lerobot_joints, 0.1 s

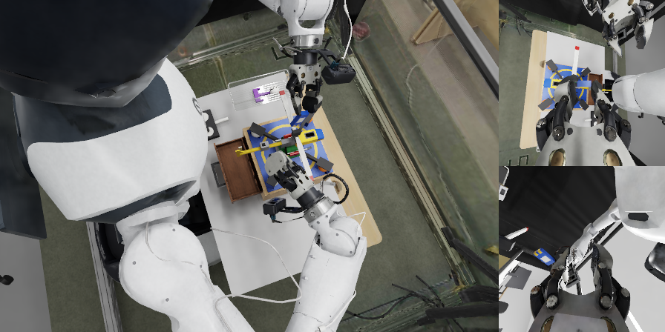R joints -19 -24 -1 -103 -136 57 -48, 271 -85 423, -32 95 2, -63 -22 74, 38. L joints -13 -49 14 -92 -18 -41 -40, 385 12 416, -20 -76 -62, -94 -3 34, 25. Camera 145 -257 1072, 8 25 -96, 95 -32 0
{"right_j1.pos": -18.5, "right_j2.pos": -23.6, "right_j3.pos": -1.0, "right_j4.pos": -103.3, "right_j5.pos": -136.3, "right_j6.pos": 57.3, "right_j7.pos": -47.9, "right_grip.pos": 32, "left_j1.pos": -12.8, "left_j2.pos": -48.7, "left_j3.pos": 14.2, "left_j4.pos": -92.4, "left_j5.pos": -17.5, "left_j6.pos": -41.1, "left_j7.pos": -39.8, "left_grip.pos": 20}

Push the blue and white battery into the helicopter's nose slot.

{"right_j1.pos": -28.4, "right_j2.pos": -23.8, "right_j3.pos": 5.4, "right_j4.pos": -102.3, "right_j5.pos": -132.8, "right_j6.pos": 57.3, "right_j7.pos": -48.8, "right_grip.pos": 32, "left_j1.pos": -10.2, "left_j2.pos": -51.7, "left_j3.pos": 13.4, "left_j4.pos": -87.0, "left_j5.pos": -8.2, "left_j6.pos": -43.9, "left_j7.pos": -35.5, "left_grip.pos": 0}
